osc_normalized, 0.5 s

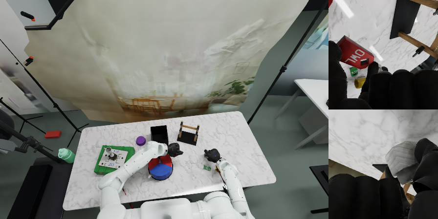R 414 -379 58, 28 34 -90, -96 -1 -30, 43, tips -3 -108 204, -2 -166 202, -9 -122 125, 3 -126 100, 12 -120 79. L 423 -107 169, 7 -11 -99, 32 -94 13, 54, tips -36 104 222, -28 170 204, -22 124 120, -8 125 110, 5 126 101. Camera -46 -7 1296, 62 -4 -78, -10 -99 -3

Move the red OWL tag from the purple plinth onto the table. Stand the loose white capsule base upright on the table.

[0.001, 0.055, -0.022, 0.284, 0.066, -0.240, 0.40, 0.000, 0.000, 0.000, 0.000, 0.000, 0.000, 0.000, 0.000, 0.000, 0.000, 0.000, 0.000, 0.000, 0.000, 0.000, -0.311, -0.288, -0.163, 0.029, 0.008, -0.296, 0.14, 0.000, 0.000, 0.000, 0.000, 0.000, 0.000, 0.000, 0.000, 0.000, 0.000, 0.000, 0.000, 0.000, 0.000, 0.000]
